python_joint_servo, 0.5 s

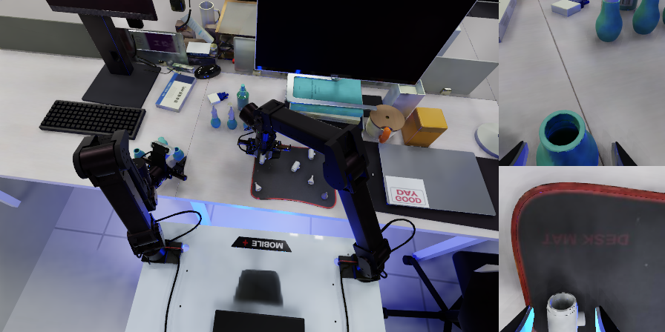R joints 44 130 109 -63 5 49, 339 9 21, 8 0 -100, -8 -100 0, 41. L joints 21 103 6 78 40 15, 315 304 24, 88 -34 -31, -36 -93 -1, 55. Camera -156 32 819, 49 2 -87, 7 -100 1
right.servo_j([0.766, 2.271, 1.904, -1.108, 0.084, 0.850])
right.gripper.move(0.041)
left.servo_j([0.361, 1.791, 0.103, 1.353, 0.691, 0.256])
left.gripper.move(0.055)

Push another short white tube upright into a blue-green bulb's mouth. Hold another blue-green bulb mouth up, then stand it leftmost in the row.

right.servo_j([0.766, 2.272, 1.892, -1.099, 0.084, 0.851])
right.gripper.move(0.042)
left.servo_j([0.347, 1.812, 0.104, 1.382, 0.664, 0.240])
left.gripper.move(0.054)
